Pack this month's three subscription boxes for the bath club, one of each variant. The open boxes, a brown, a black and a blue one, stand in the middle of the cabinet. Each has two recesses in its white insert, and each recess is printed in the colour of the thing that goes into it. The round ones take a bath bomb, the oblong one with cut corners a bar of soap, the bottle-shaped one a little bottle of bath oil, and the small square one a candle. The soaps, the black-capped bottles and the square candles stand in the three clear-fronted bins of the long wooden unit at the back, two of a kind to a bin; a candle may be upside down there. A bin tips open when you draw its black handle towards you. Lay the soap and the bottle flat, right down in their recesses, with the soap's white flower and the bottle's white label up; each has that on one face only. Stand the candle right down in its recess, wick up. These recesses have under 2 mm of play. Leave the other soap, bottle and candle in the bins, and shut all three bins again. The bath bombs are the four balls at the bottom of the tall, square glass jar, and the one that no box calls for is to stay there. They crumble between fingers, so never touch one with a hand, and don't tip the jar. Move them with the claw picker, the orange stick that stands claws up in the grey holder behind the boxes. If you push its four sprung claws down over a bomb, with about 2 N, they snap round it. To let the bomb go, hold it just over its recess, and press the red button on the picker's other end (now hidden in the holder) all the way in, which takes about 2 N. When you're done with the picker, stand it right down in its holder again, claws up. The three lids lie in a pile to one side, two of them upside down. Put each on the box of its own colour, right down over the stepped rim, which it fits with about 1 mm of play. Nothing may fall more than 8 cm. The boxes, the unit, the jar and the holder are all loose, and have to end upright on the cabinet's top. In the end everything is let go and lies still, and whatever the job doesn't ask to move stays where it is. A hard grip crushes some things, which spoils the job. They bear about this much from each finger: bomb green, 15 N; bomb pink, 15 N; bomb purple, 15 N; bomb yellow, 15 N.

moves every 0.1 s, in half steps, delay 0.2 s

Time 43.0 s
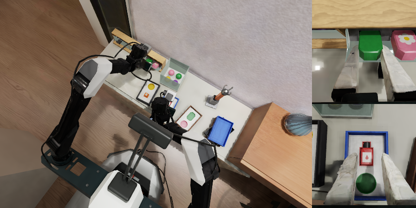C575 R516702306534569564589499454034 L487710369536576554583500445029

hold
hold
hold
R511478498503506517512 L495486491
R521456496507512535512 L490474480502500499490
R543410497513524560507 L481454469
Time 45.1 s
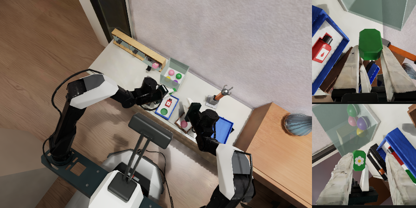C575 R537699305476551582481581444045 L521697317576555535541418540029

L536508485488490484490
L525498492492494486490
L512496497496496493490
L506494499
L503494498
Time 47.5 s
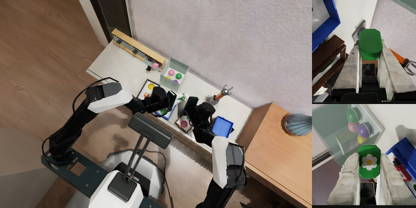C575 R536703313476551583480581444029 L533701312581546537521419555030

hold
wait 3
L500500500500500500517
L500500500500500500517
L500500500500500500512
R503502501
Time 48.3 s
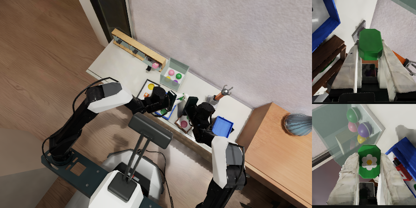C575 R535703313476551583480580444029 L533701312581546537521419555038

R503502501
R504500500
hold
L478488490
L455474480
R506498491493494485490 L427468495516508514491
R513496483488490472490 L412472516531514528491
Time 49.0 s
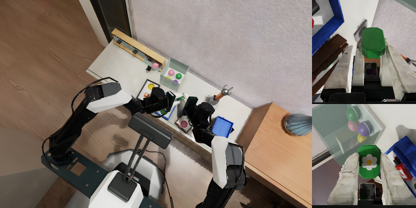C575 R535703313476551583480581444029 L530700311580547537521420556045

R523490469478482452490 L403486548549522545494
R529486459471472438490 L399500569560528560500
R526486454467470431490 L401508584565530564500
R526488454467470431490 L404508589565530564500
R519496451464468433490 L416526605565528564500
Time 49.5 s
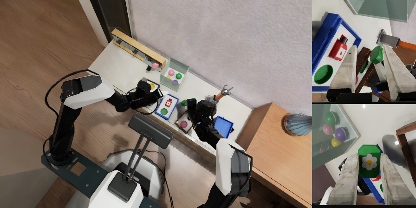C575 R540705305490574567520567429029 L510697317570558541558420514036

R521500450463468431490 L429538618566528563500
R519500454466470436490 L438546622561528559500
R516500457469472442490 L440552616558524556500
R508524471479482461490 L453540592544518541500
R501544483489490481490 L467530565529512529500
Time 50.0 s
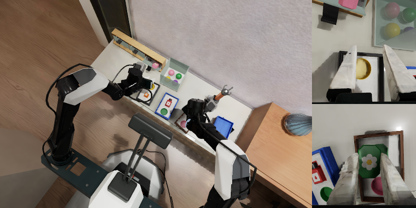C575 R548705293527587542567515427029 L492703343552562559585471456036

R498544489493496493490 L480518540519508519500
R499530494 L487510529513504511500
R500516500 L493506516506502506500
R503514501 L497504507
R503508498
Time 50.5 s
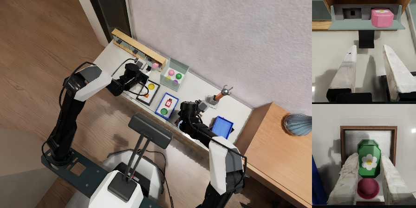C575 R548711290535586538573501432029 L486709355546558568583499445036

R502506496
R502504499
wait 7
R501502502498498501490 L507514515
R502506503495498503490 L514528527
R501510502 L519534535
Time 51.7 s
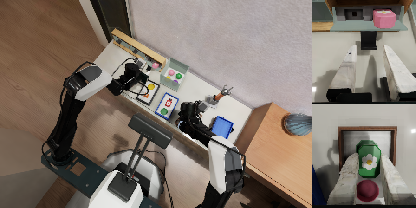C575 R548712290535586538573501432029 L486709356545558568583500444036

R500510500 L523532538
R499510498 L523500538
R500510500 L520472532
R500514500 L519468528
R497518499 L520472530
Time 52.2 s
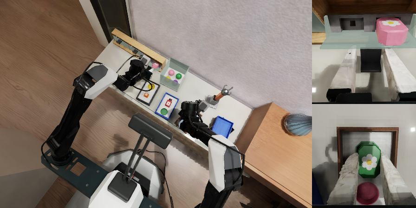C575 R548714290534587537573500432029 L491715363545559567583500444036

R499508498 L518482526
R499496498500500500490 L514486522
R498490501 L507496512
R498494501 L503498505
R498496501
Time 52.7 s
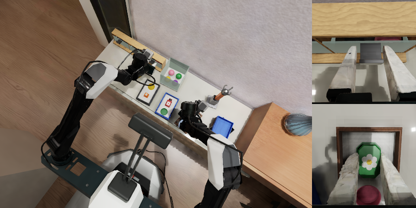C575 R548716290534586537573500432029 L495710369545558567583500444036

R499496498 L499496503
R499496498
R499496498
hold
hold
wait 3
